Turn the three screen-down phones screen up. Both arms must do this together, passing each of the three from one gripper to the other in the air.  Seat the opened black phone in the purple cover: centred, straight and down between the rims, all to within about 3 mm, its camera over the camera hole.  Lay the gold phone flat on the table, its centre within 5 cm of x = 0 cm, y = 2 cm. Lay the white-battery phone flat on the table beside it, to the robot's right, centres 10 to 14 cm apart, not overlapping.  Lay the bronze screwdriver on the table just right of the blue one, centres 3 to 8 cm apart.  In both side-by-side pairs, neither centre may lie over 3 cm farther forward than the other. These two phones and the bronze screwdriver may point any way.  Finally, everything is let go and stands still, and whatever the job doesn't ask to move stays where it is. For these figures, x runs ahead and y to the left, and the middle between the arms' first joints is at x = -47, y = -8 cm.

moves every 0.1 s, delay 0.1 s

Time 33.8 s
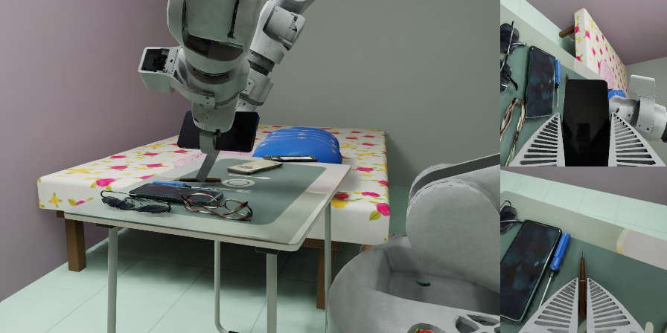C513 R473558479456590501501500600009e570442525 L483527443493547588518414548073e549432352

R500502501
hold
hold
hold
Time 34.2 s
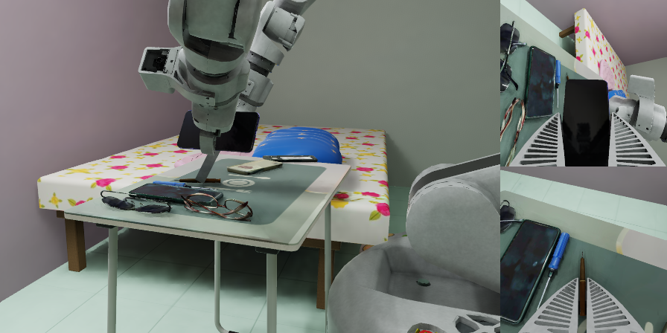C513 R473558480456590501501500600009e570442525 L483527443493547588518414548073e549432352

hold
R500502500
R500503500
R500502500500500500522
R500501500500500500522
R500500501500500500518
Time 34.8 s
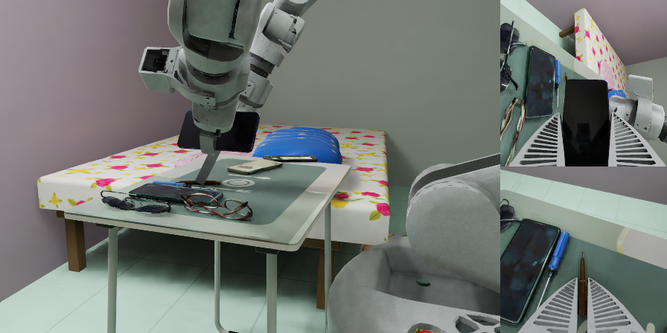C513 R473559479456590501501500600019e570443525 L483527443493547588518414548073e549432352

hold
R500489501 L497502508496500502490
R500478501 L495504515492500504490
R505470509500496500500 L491502525490500507490
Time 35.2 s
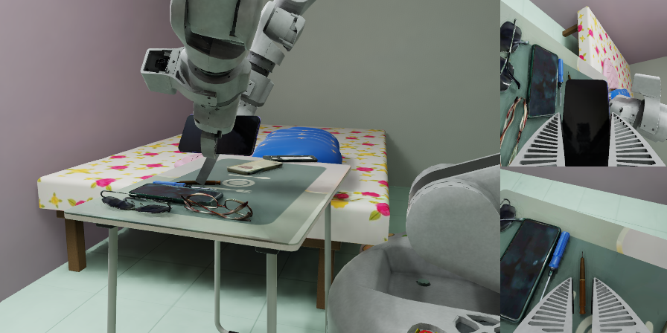C513 R473557479456590501501500600029e570441526 L484529445493551586520417552073e549432352

R511470518500492499500e504474534 L489504529487500508490
R508477518500494499500e505482529 L492502524491500506490
R512488523500493499540 L493500525492500506490
R518493526501488500540 L491504527489499507490
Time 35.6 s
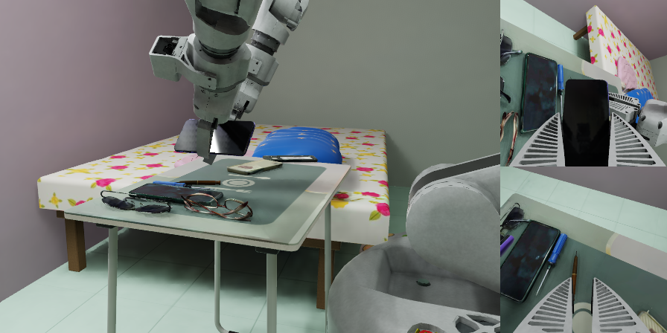C513 R478548485457590496490500599046e572432537 L480533454487565575527430566073e548430352

R518495527501489499536 L492501528490500506490
R517494526500489499518 L492501528490501506490e492511510
R519494529500488499509e518489532 L490503530489500507490e489514514
R517494527500490499500e517492528 L502512528490501504490
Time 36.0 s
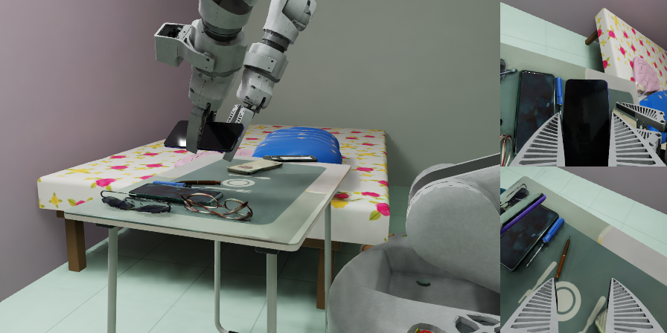C513 R486547496460591490472499596082e577426549 L476533464479575563533445577073e545432356

R518495527500490499500 L499508528490501505490
R520495529500488499500 L492504531489500507490
R517495526500489499500 L495502530491500506490
R516494526500489499500 L495502531490500506490
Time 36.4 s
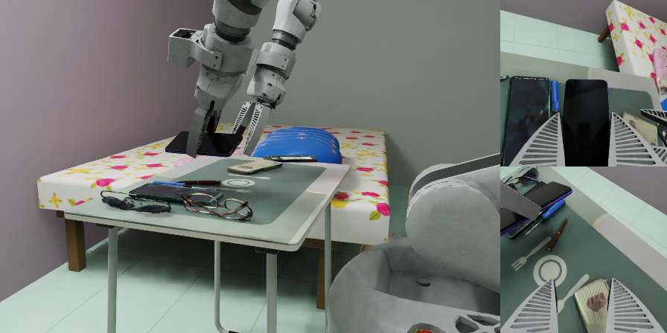C513 R493547505463592484458499591082e583423557 L475537472474582552536459584073e540436363

R519494527500488499500 L493505530488500507490
R516494525500490500500e520495519 L493503530490501506490
R515493524500490500500e520498518 L492506532491501506490
R519496526500489499500 L489510534489500506490
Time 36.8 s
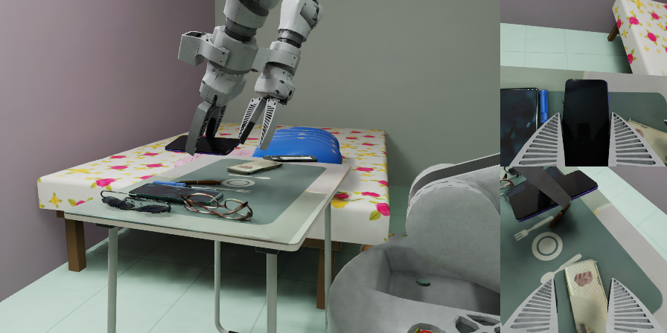C513 R500545515467592479443499582082e589419564 L472540482467586538540476589073e533440376

R518496525500490499500 L492510534490500505490
R516493524500489500500 L491509533492500505490
R517493526500487500500 L490513531493500505490
R514493523499489500500 L492512527495500504490
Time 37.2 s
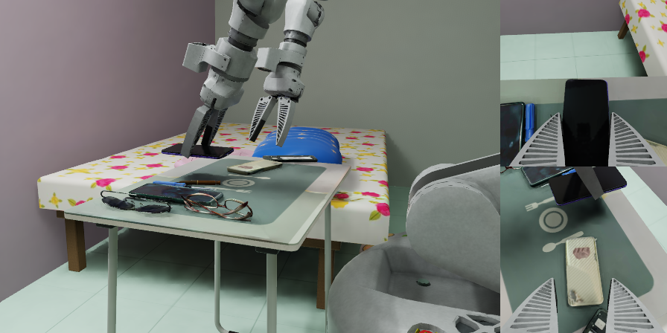C513 R509545526474593475430500572082e596418570 L469545493460588526541492591073e528443395

R504493511499495501500e511501507 L494512523496500503490
R497495503 L494513518496500502490e499494535
L496509513e499492526
L494504511
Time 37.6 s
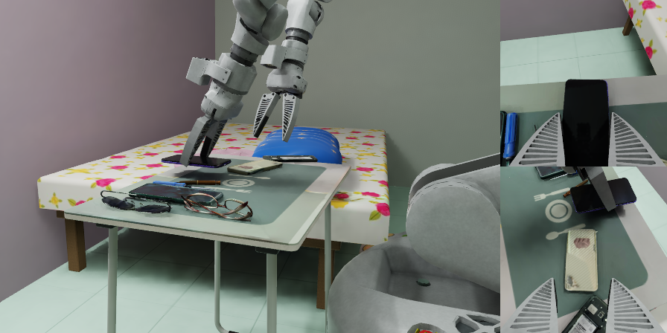C513 R511544530475593473425499566082e600417572 L467551500458588520542499591073e528443409

L495508506500499501490
L497509503
L499508503
L499508501
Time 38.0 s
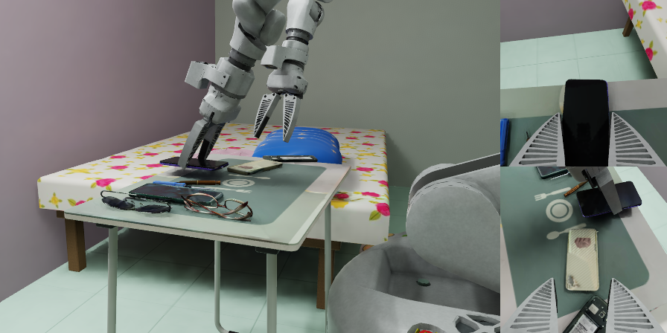C513 R511544530475593472425500566082e600417572 L466554503457588520541500591073e528443413

L499508500e500496507
L499507500e500494508
L496501502
L496501502
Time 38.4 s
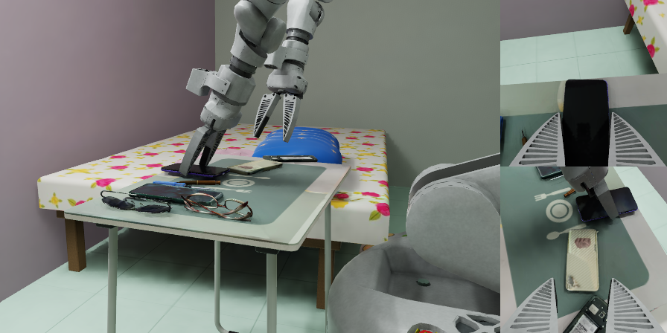C513 R511544530475593472425500566082e600417572 L466557503457588520541500591073e529442415

L498504500
L499504500
L499503500
L499502500
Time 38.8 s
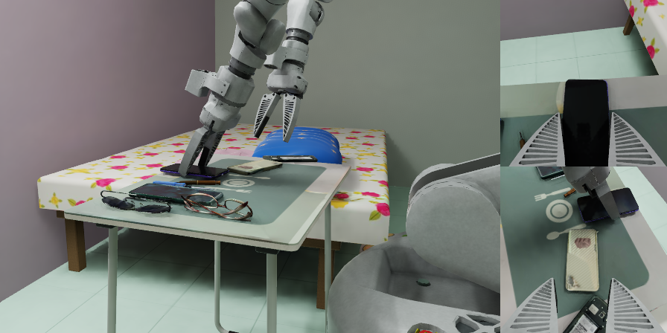C513 R511544530475593472425500566082e600417572 L466558503457588520541500591073e529442416

L498501499
hold
hold
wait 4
R496508495 L500500500499500501514
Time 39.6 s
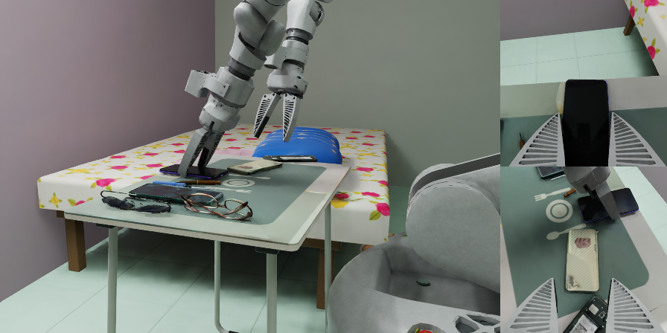C513 R511544530475593472425500566082e600417572 L465558503457588520541500591073e529442416

R492517490 L500500500499500500508
R491521488 L501500500500500500506
R491521487
R493519490 L501494501
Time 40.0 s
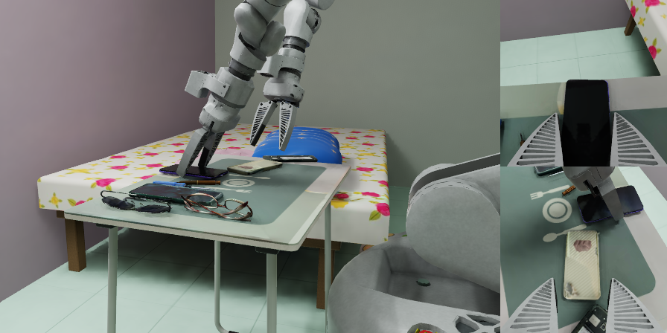C513 R508549527475593473425499566082e597421570 L465558503456588519541501591080e529442416

R496517493 L500490500e497489500
R497513496 L505487498e496488495
R497510497 L506483497
R497508498 L512490494499501500471
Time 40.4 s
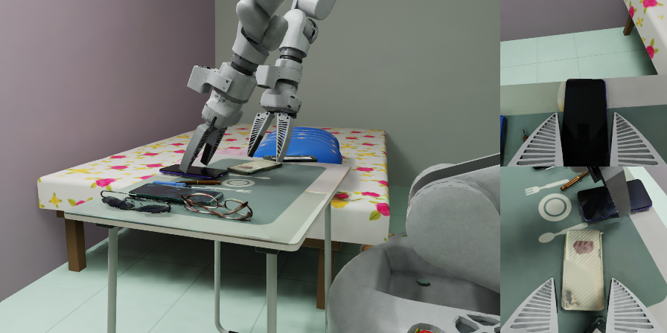C513 R507556524475593473425500566082e594426568 L468554502456588519541500591080e528440414

R498506498 L516497492499501500471
R498505498 L514500494500500500488
R497504499e500508500 L511501494
R497502499e501507500 L506503496e498492500
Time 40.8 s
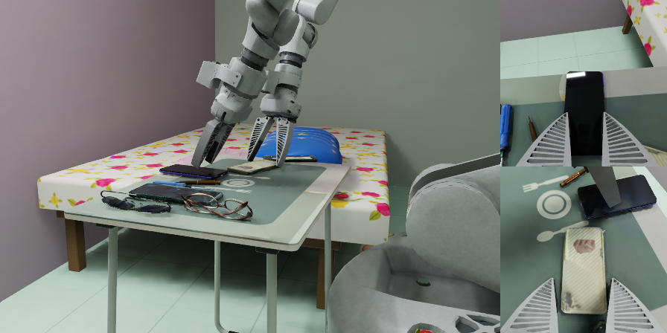C513 R507558524475593472425500566082e593428567 L472553500456588519542501591049e527439410

R501502502 L503504499e498489505
R501501502 L496497503
L499499503
L500503501
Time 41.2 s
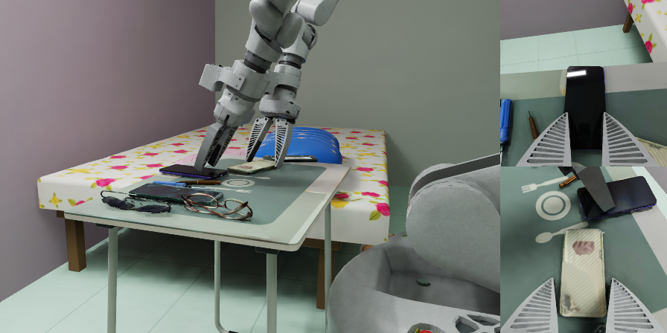C513 R506559524475593472425499566082e593429567 L474555500457588519542501591049e527437411

L500504501
L500504500e499492507
L500504500e499491508
L500500500
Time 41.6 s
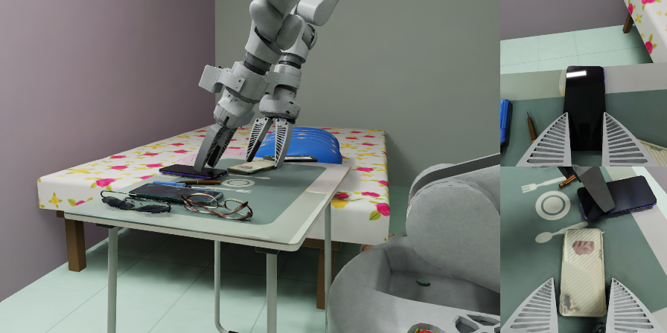C513 R506559524475593472425500566082e593429567 L473556500456588519542501591049e527437412

L500500500
L504503497
L501499498
hold
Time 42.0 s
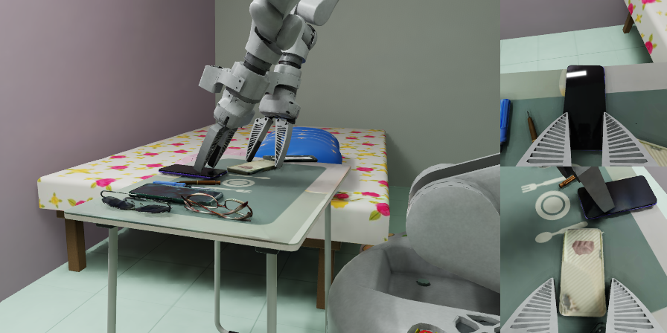C513 R506559524475593472425500566082e593429567 L473555500456588519541501591049e527437411

hold
hold
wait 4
R500500500500500500473 L500488500
R500500500500500500473 L500477500
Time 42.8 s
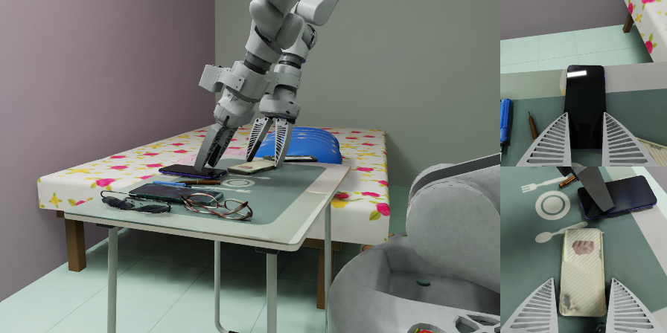C513 R506559524475593472425500566074e593429567 L474554499457588519542501591049e526436410

R500500500500500500489 L503469497505500498500
R500500500500500500490 L508468493510500496500
R499500500500500500490 L510479486514500494500e501485449
R499500499500500500490 L512489484516500493500e506491447
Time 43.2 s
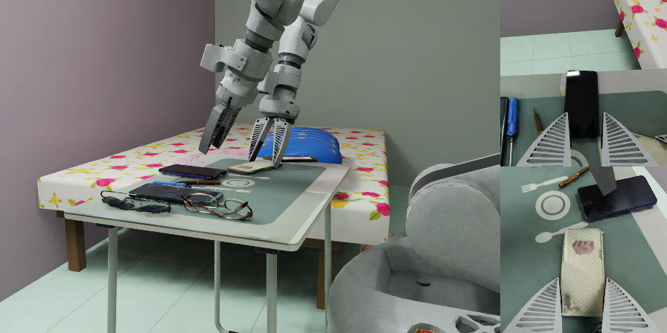C513 R506559524475593472425500566066e594429567 L477544499461588528542490590049e526431400

R500487499 L510492482517499493500
R500475499 L511494482517499492500
R500465495495503499490 L512497481516499492500
R501463490489506498490 L513497481516499492500
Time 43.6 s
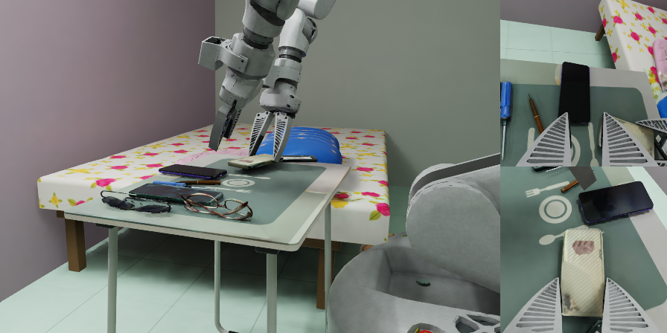C513 R507553523476593472426501567066e595426568 L483540494471582549540464584049e530430380

R501474488485509497490 L514497481516500492535
R502487487484510496490 L514497480516500492535
R502494487483510496490 L514497481516499492519
R504496486483510496490e514522507 L515498482516499492500
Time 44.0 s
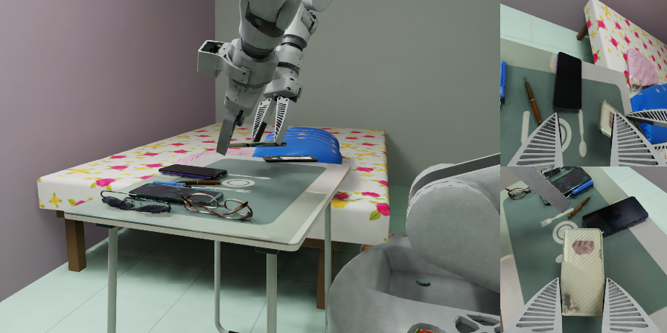C513 R508545518476587456434519573066e599426572 L489537488480571568535441572082e537430366

R504496486483510496490e515523506 L515498482516500492500
R508499487483511494490 L515500480515500492500
R506499487483511495490 L515501479515500492500
R504497486483510496490 L516501480515500492500
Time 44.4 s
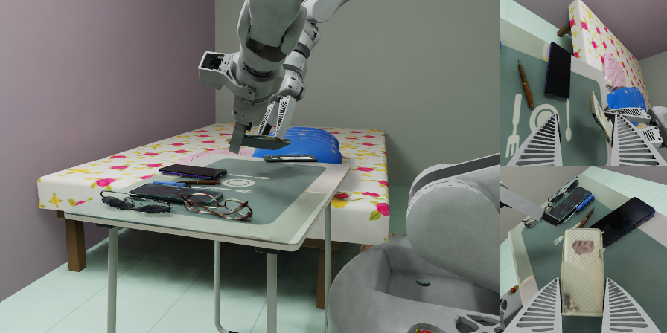C513 R510543512473576440446540574066e604434574 L495533483488554583528421555083e542432358

R505497486483510496490 L515501481515500492500
R504496486483510495490 L516501482515500492500e507518497
R504496486483510495490 L517501482516500491500e505521500
R504496487483510496490 L521505481515500490500
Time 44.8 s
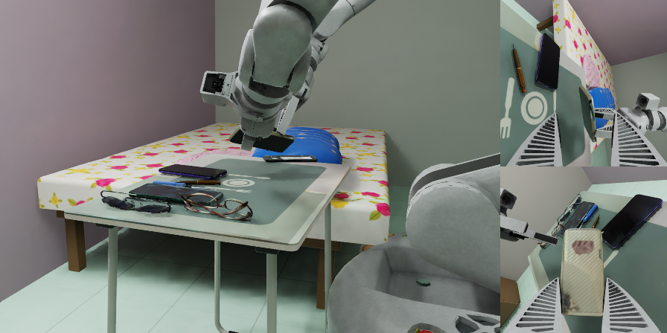C513 R512541505468560427461562568066e609442574 L501530476493531595517407531083e545438357

R505497487483510496490 L519504483515501491500
R504497487483510496490 L518501486515501492500
R504497486483510495490e516524498 L516502489512501493500
R505497486483510495490e516524497 L515503491510501494500
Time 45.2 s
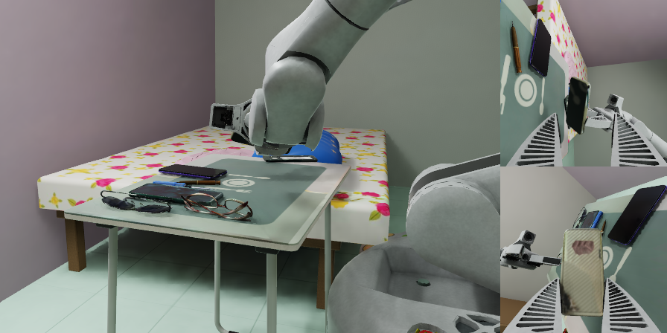C513 R512539500461545420472577557066e614448574 L506528471496513599508401513083e545446359

R510501487483510494490 L511502498508500495500
R507499486483510495490 L510503505506500496500
R504494487482510496490 L507502511504501498500
R505493488482510496490 L505503513502501499500
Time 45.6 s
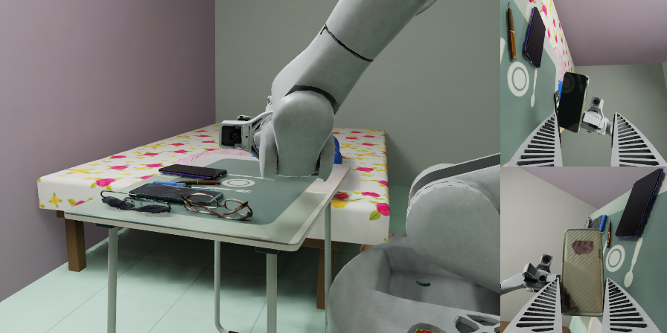C513 R514538495451528417484590540066e619456573 L509528471497502600502400502083e544451363

R503491493483510495490 L503502512e502509503
R502489497484509495490 L501502510e503507501
R501492499490505498490 L505506504
R502494498491504498490 L505504504
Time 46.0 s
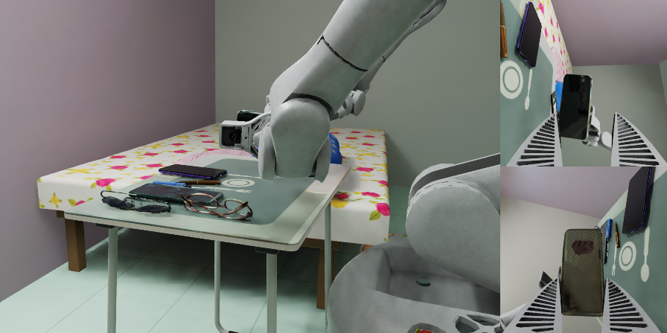C513 R515534493442514420493598521066e624461571 L509528475497501600502400501083e544454364

R499492499491505498490 L502502504
R500493499491505498490 L502502504
R500492499492505498490 L502501503
R500493499492505498490 L501501503
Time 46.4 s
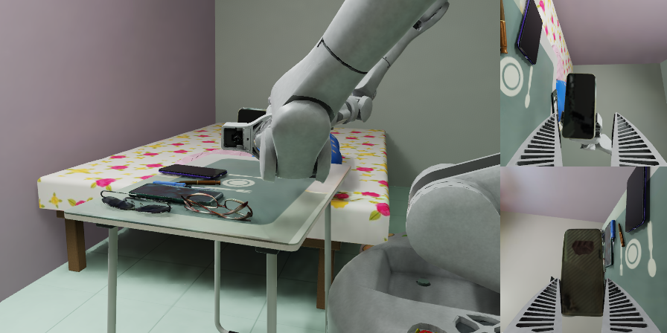C513 R515532493437506422497599510066e626464571 L510528477498501600501400501083e544454365

R499492499492504498490 L500501504
R499493499493504498490 L500501504
R499494498495502499490e506506498 L500501502
R500497499e505505498
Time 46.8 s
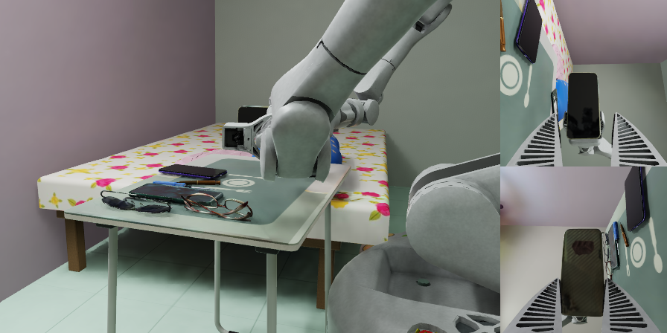C513 R515530493433501426500600501066e628465570 L510528478498501600501400501083e544455365

R503502500
R501501500
hold
hold
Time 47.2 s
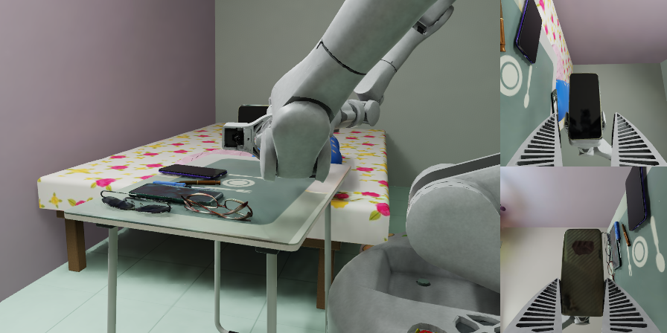C513 R515530493433500426500600500066e629467570 L510529478498501600501400501083e544455366

hold
L495500510
L491501521
L490500526500500499500
L492499523
L495499515
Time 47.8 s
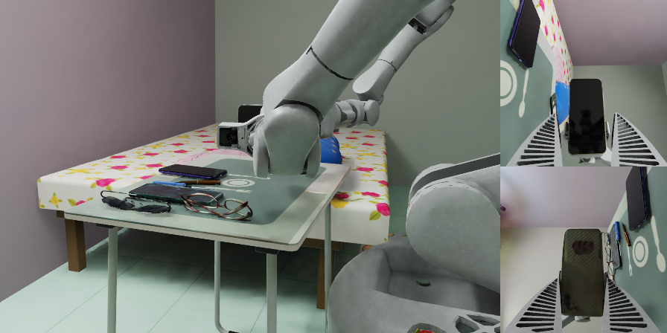C513 R515529493433500426500600500066e629467570 L507529485497501600501400501083e542457369

L497499513
L497500512
L498499510
L499500508
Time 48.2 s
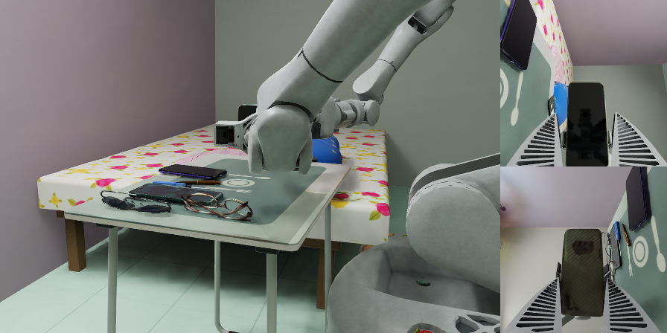C513 R515529493433500426500600500066e629467570 L506529490497501600501400501083e541458373

L500500508
L499499507
L499499506
L499499506
